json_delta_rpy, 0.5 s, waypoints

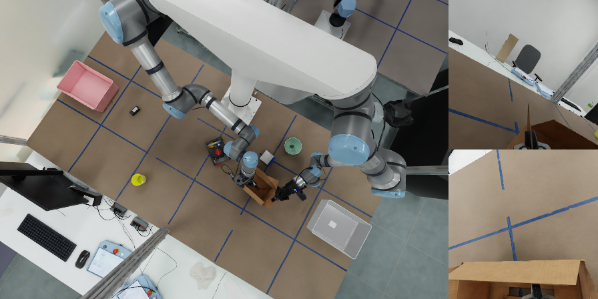R 436 309 154, 38 25 -89, -20 -92 -34, 0. L 440 505 147, 89 -38 -25, -18 -80 57, 3. Camera 445 151 1362, -10 -6 -99, -50 87 0

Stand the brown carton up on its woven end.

{"right": {"position": {"x": 60.8, "y": -11.8, "z": 6.2}, "rotation": {"roll": -0.3, "pitch": -1.3, "yaw": 2.5}}, "left": {"position": {"x": 0.0, "y": -0.5, "z": 0.3}, "rotation": {"roll": -0.1, "pitch": 0.2, "yaw": 0.2}, "grip": 0.00}}
